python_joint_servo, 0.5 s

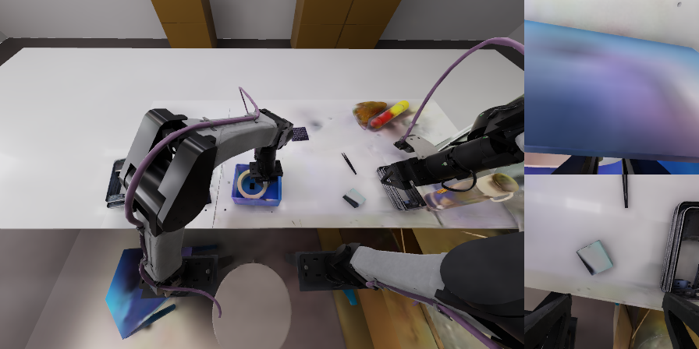R joints -43 86 74 -73 -8 -53, 219 -400 171, 17 4 -99, 18 -98 0, 72. L joints -41 125 94 -69 9 -44, 262 -33 45, -23 -1 -97, 7 -100 -1, 16. Camera 53 -6 550, 44 -3 -90, -3 -100 2
right.servo_j([-0.749, 1.500, 1.298, -1.271, -0.144, -0.925])
right.gripper.move(0.072)
left.servo_j([-0.715, 2.174, 1.637, -1.208, 0.162, -0.771])
left.gripper.move(0.016)

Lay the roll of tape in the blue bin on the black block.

left.servo_j([-0.713, 2.158, 1.620, -1.211, 0.160, -0.769])
left.gripper.move(0.000)
